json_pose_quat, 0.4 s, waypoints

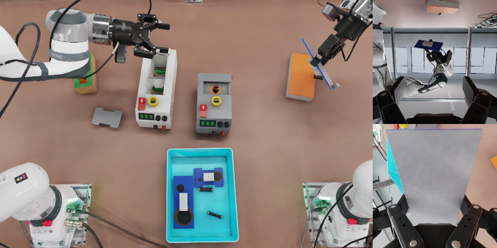R 430 -403 272, -53 50 -69, 35 -61 -71, 77. L 490 88 350, -3 -98 -18, 100 -3 0, 84. Camera -38 27 1054, 32 1 -95, -1 -100 -1
{"right": {"position": [0.430, -0.403, 0.272], "rotation": [0.343, -0.877, -0.275, 0.192], "gripper": 0.077}, "left": {"position": [0.490, 0.088, 0.350], "rotation": [0.447, 0.549, 0.536, -0.460], "gripper": 0.084}}

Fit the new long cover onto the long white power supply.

{"right": {"position": [0.453, -0.340, 0.297], "rotation": [0.437, -0.846, -0.252, 0.173], "gripper": 0.037}, "left": {"position": [0.487, 0.032, 0.339], "rotation": [0.471, 0.528, 0.521, -0.476]}}
